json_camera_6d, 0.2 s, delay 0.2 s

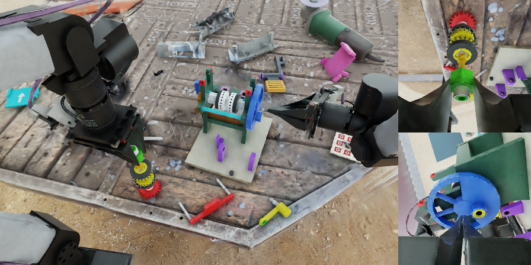R 165 -50 607, -84 -29 46, -2 86 51, 0. L -119 40 518, 8 62 78, 30 -76 57, 26. Camera 558, -8 -62 -78
{"right": {"position": [0.165, -0.050, 0.607], "rotation": [0.540, -0.420, 0.729, -0.020, 0.860, 0.510], "gripper": 0.000}, "left": {"position": [-0.119, 0.040, 0.518], "rotation": [-0.950, -0.190, 0.247, 0.301, -0.764, 0.571], "gripper": 0.026}}

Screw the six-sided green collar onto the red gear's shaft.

{"right": {"position": [0.165, -0.050, 0.607], "rotation": [0.540, -0.418, 0.730, -0.020, 0.861, 0.508], "gripper": 0.000}, "left": {"position": [-0.118, 0.043, 0.519], "rotation": [-0.947, -0.193, 0.257, 0.310, -0.759, 0.573], "gripper": 0.000}}
